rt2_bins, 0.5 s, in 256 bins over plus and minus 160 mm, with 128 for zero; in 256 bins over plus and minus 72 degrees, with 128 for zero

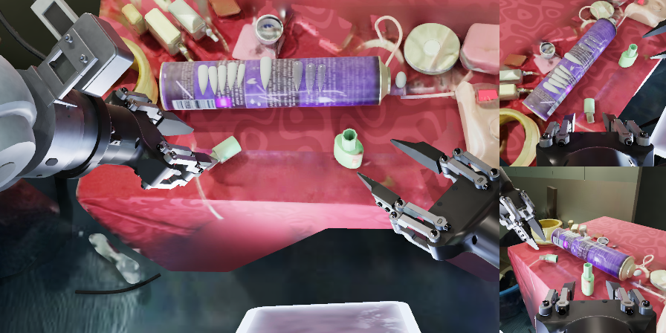R 563 -54 48, 64 66 -40, 72 -69 0, 48. L 577 126 55, 30 -37 -88, -79 -62 0, 43. Camera 299 2 704, 37 10 -93, 4 -99 -10

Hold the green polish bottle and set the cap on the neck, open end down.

0 130 130 125 127 129 130 121 129 126 123 129 130 126 135
